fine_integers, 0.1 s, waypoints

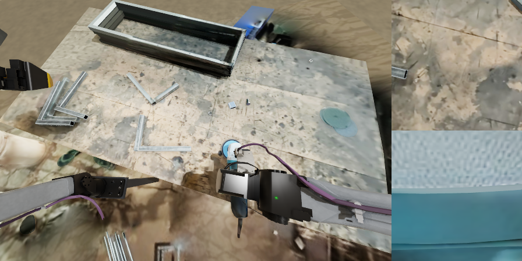R 60 -147 47, 14 1 -99, 4 -100 0, 91. L 278 444 297, 45 -1 -89, -2 -100 0, 93. Camera 65 -4 549, 33 4 -94, 3 -100 -3
6004,-14705,4684,-31292,-549,-2268,9136,27778,44363,29653,30467,-239,7296,9300

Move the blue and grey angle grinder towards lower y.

6146,-14785,4604,-31376,-526,-2171,9270,27768,44358,29661,30465,-242,7298,9300
